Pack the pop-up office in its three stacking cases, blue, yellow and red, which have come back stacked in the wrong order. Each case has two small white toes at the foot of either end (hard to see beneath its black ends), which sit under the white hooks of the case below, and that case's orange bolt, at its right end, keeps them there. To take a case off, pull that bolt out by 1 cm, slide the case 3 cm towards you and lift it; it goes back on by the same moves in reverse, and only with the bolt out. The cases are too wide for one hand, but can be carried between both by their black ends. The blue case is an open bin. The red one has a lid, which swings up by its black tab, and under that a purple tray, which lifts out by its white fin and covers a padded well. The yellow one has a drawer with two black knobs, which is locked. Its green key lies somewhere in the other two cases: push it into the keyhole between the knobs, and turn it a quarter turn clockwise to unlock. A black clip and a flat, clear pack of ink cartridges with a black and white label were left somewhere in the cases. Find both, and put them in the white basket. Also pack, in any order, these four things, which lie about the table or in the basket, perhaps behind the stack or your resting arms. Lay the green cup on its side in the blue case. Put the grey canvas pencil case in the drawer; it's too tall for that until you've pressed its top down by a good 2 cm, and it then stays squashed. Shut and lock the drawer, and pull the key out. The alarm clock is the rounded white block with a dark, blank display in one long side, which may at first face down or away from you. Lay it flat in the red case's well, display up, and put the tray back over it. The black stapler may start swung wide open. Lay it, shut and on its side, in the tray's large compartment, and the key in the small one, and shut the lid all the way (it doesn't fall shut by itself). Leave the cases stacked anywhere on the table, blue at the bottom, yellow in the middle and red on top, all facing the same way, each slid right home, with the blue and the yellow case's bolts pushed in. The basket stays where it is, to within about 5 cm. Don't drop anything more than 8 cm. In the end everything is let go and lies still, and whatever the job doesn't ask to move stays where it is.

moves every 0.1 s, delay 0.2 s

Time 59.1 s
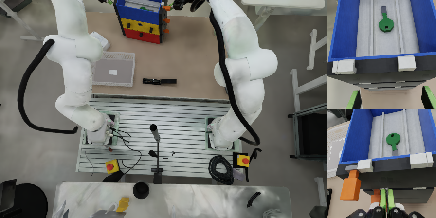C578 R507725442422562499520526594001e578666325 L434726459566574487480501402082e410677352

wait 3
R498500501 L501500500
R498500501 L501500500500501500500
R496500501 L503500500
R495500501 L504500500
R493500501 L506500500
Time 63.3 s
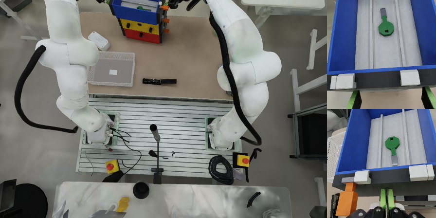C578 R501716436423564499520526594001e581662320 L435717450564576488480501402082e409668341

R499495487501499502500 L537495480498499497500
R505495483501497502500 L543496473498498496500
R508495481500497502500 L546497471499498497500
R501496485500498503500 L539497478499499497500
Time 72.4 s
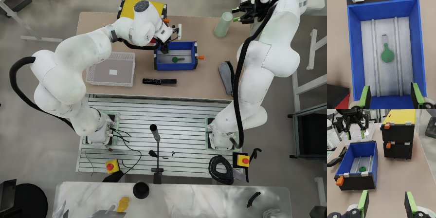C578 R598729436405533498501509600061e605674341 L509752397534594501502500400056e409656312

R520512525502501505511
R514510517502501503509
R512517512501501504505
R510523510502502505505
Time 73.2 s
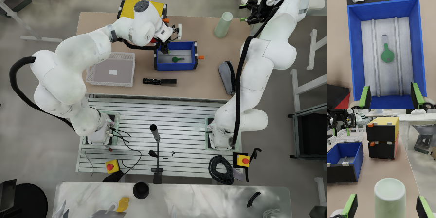C578 R610743448402519503504503600082e616691355 L509752397534594501502500400056e409656312

R503524501501501503500
R502514501501501501500
R501509500501501500500
R501516500500501501500
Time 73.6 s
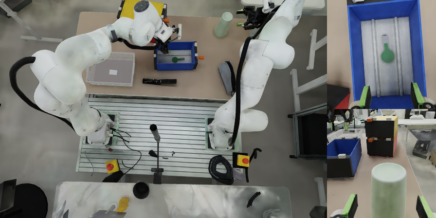C578 R610753449401514505505502600082e617696358 L509752397534594501502500400056e409656312

R501516500500501502500
R502510501
R502506500
R501507500501500500500
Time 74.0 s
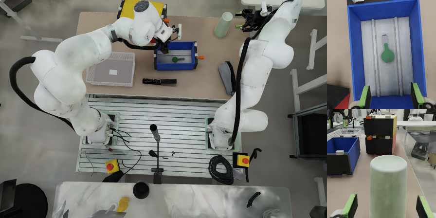C578 R610759449401511506506501600082e618698359 L509752397534594501502500400056e409656312

R501508500
R502509500
R502506501500501500500
R501503501
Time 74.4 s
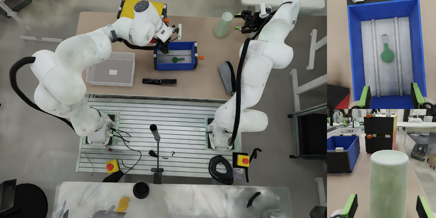C578 R610762449401510506506500600082e619700359 L509752397534594501502500400056e409656312

hold
hold
hold
hold
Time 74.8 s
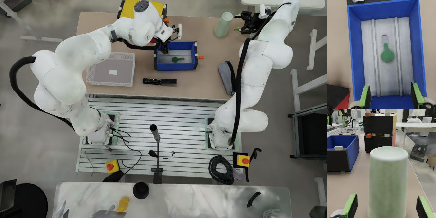C578 R610763449401510507507500600082e619700359 L509752397534594501502500400056e409656312

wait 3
L505505501500499501495
L510510501500499502495
L520519502500497504482
L525523502500496506487
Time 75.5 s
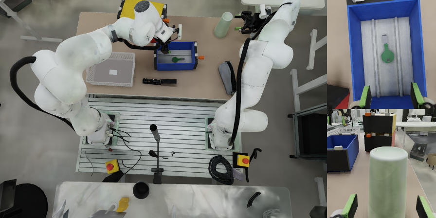C578 R610763449401510507507500600082e619700359 L510753397533594501503500400054e411657313

L524521503500497506489
L522520503500497505484
L519520503500497505487
L519520502500497505489
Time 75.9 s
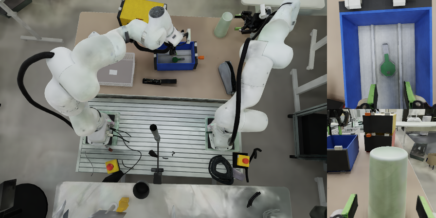C578 R610763449401510507507500600082e619700359 L520763397526597502507500400036e423661317

L515515502500498503500
L507511502
L502511501
L503512500
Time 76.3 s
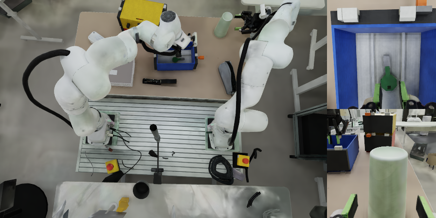C578 R610763449401510507507500600082e619700359 L526769397521598502510500400025e430665320

L503511500500499500500
L502508500
L501507501
L502507501
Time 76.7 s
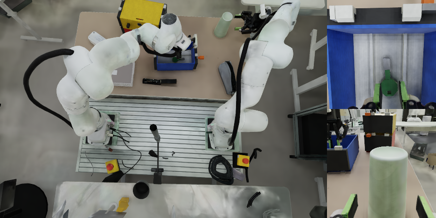C578 R610763449401510507507500600082e619700359 L527774397521598502510500401025e432667321

L502507501
L502506500
L501503500
hold
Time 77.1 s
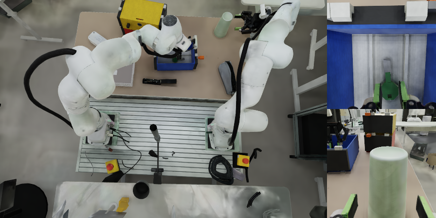C578 R610763449401510507507500600082e619700359 L528777398521598502511500401025e433667321

hold
hold
L501503500500499500500
L501506500
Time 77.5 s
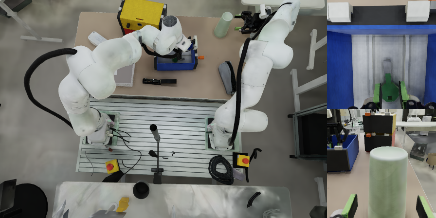C578 R610763449401510507507500600082e619700359 L528777398521598502511500401025e434668322

L502514500501498501500
L502520500
L502522500
L502521501
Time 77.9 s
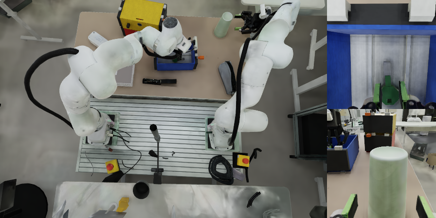C578 R610763449401510507507500600082e619700359 L528781397520598503512500401025e435669322

L502514501
L502508501
L501503499
L501502500
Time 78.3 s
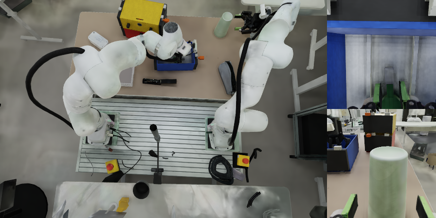C578 R610763449401510507507500600082e619700359 L529788398520598504513501401025e438671323

L500502500500500500475
L501502500500500500475
L501500500500500500478
L500500500500500500487
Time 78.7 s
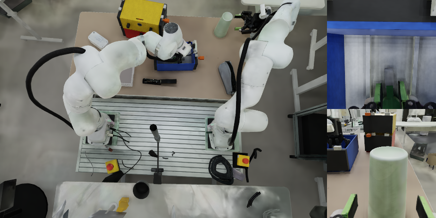C578 R610763449401510507507500600082e619700359 L529788398520598504513501401014e438671324

L500500500500500500487
L500501500500500500487
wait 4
L500499500
L500497500
L500490500
L500484500
L499470500
L498462500
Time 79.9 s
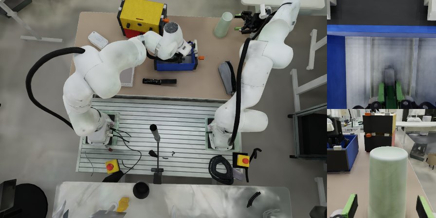C578 R610763449401510507507500600082e619700359 L529785398521598503512501401013e437670323

L498473499
L498492499
L500505500
hold
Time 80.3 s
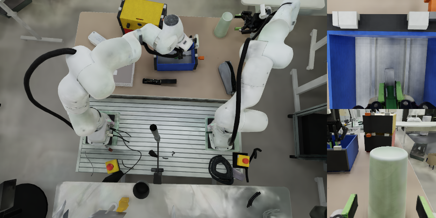C578 R610763449401510507507500600082e619700359 L529775398521598503512501401013e433667321

L500497500
L499498499
hold
hold
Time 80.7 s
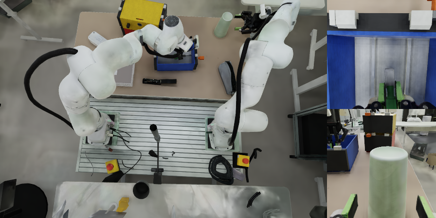C578 R610763449401510507507500600082e619700359 L529776398520598503512501401013e434668322

hold
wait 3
L497494503500499500490
L494487506500498500490
L487471512500496500490
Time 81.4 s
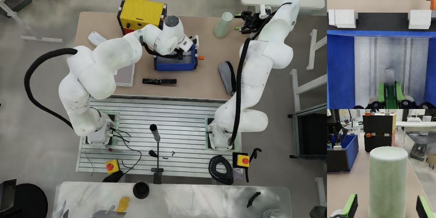C578 R610763449401510507507500600082e619700359 L529776398520598504513501401013e433667321

L482460517500495500490
L478453520500494500490
L478453520499494500490
L480454520499494500490
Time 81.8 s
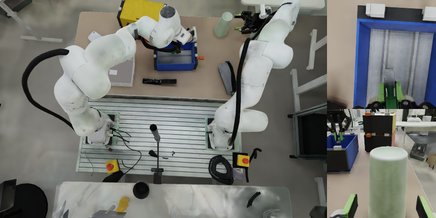C578 R610763449401510507507500600082e619700359 L522760405520598505520501402013e427664320

L480453521500494501490
L479453521500494501490
L479454520500494500490
L478457521500494500490
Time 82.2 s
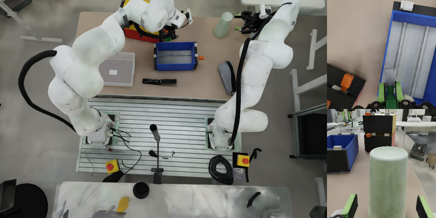C578 R610763449401510507507500600082e619700359 L513741413520598507529501404013e421662320

L478460522500494500490
L478471522499494501490
L478482523499495500490
L484492519500496500490
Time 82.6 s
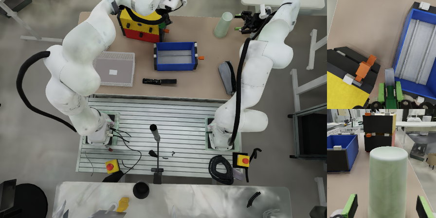C578 R610763449401510507507500600082e619700359 L505725421519598509537501407013e419661321

L484497519500497499490
L480501521500496500490
L478504523500496500490
L481507522500497500490
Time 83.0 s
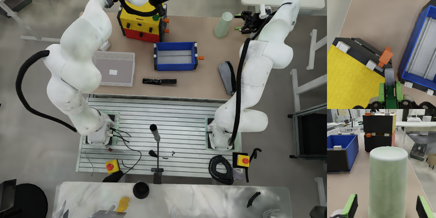C578 R610763449401510507507500600082e619700359 L497722430518598510543501410013e418662323

L481509522500497499490
L477512526500497499490
L486508517
L489508515500498500490
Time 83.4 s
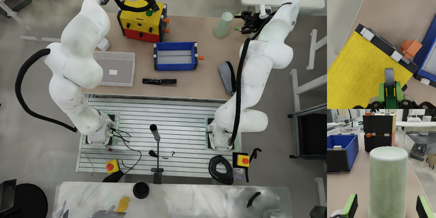C578 R610763449401510507507500600082e619700359 L486726441518598511549501413013e419663327

L485511519500497500490
L477515525500496500490
L487520516
L498524506
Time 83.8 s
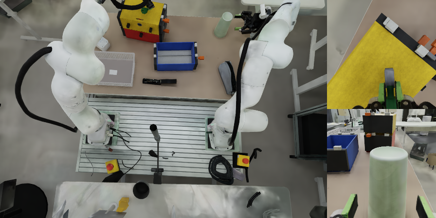C578 R610763449401510507507500600082e619700359 L478730449516598512553501415013e419665330

L503518502
L501511503
L501506501
L501507500
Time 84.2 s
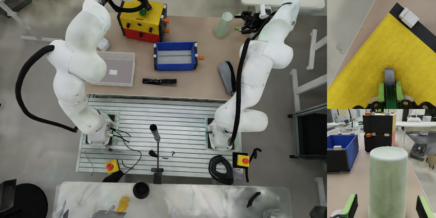C578 R610763449401510507507500600082e619700359 L478737450516598512554501416013e420666332

L502504501
L502500501
hold
L501501500500500499540
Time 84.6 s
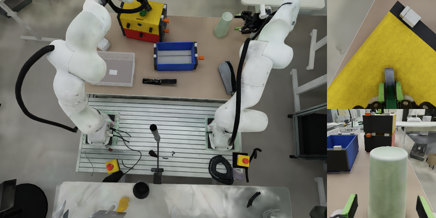C578 R610763449401510507507500600082e619700359 L477739450516598512554501416013e420666332

L501500501500500499540
L501500501500500499540
L501500500500500500534
L501500500500500500526
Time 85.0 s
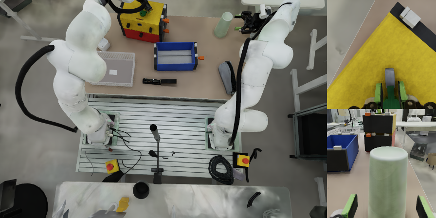C578 R610763449401510507507500600082e619700359 L478739450517598512554501416026e420666332

L500500500500500500518
L499500501500500500510
hold
hold
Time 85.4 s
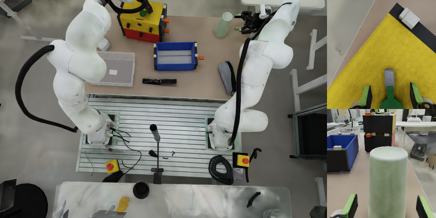C578 R610763449401510507507500600082e619700359 L478739450517598512554501416056e420666332

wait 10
L500495500
L500490500
L500479499
L500472499
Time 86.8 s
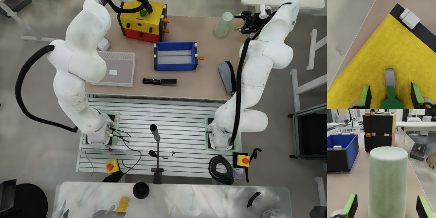C578 R610763449401510507507500600082e619700359 L478737451518598512553501415056e420666332

L499480499
L498495499
L499505500
hold
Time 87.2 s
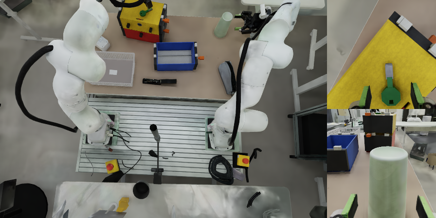C578 R610763449401510507507500600082e619700359 L478729450518598511553500415056e419666332

hold
hold
hold
hold
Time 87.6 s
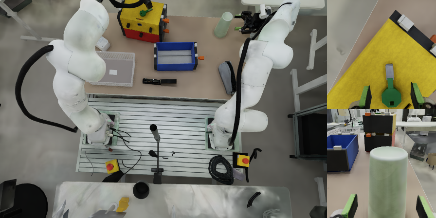C578 R610763449401510507507500600082e618700359 L478730451517598512553501415056e419666332

R496501501
R491502501
R482504502
R477504502
R475504502
R476504501
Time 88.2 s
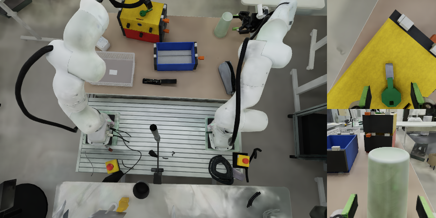C578 R604764449401510506506500600082e616699359 L478730450517598512554501416056e419666332

R485503501
R492502501
hold
R499499500
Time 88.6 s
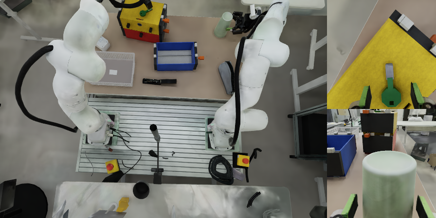C578 R597766450401511506506500600082e613697359 L478730450517598512554501416056e419666332

R499500500500500500460
R499500501500500500460
R500500501500500500460
R500500501500500500460
